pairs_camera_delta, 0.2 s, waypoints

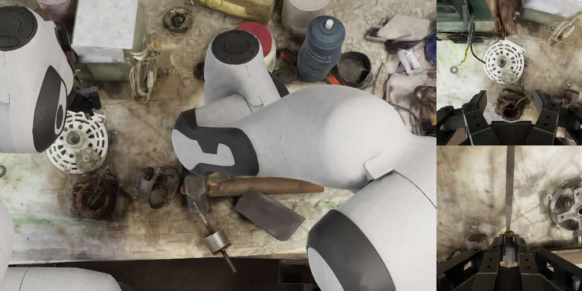R 15 -6 1217, -3 42 91, 99 11 -2, 14. L -258 -49 1090, -1 29 96, 98 -21 8, 64. Camera 1244, 0 -29 -96

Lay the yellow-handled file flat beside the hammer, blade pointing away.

R: position x=-3 y=+2 z=+17 rotation rx=+0.1 ry=-0.2 rz=-2.6 grip=-14 | L: position x=+3 y=+1 z=+2 rotation rx=-0.1 ry=+0.5 rz=-0.2 grip=-1
